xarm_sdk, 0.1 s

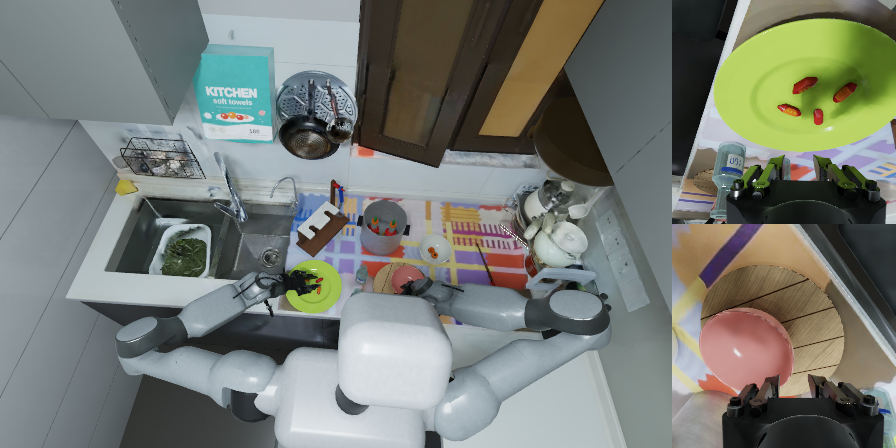R 413 -173 97, 41 18 -90, -75 63 -21, 34. L 429 133 79, 38 -63 -68, 87 50 3, 34. Camera -89 42 1349, 52 3 -85, 9 -100 2
right.set_servo_cartesian([412.6, -173.1, 97.2, -166.8, 23.1, -124.8])
right.set_gripper_position(325)
left.set_servo_cartesian([429.0, 133.4, 78.7, 177.6, 47.4, 118.1])
left.set_gripper_position(321)

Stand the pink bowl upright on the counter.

right.set_servo_cartesian([404.6, -185.7, 93.7, -165.1, 19.9, -124.6])
right.set_gripper_position(323)
left.set_servo_cartesian([434.6, 146.4, 65.8, 178.2, 44.2, 120.4])
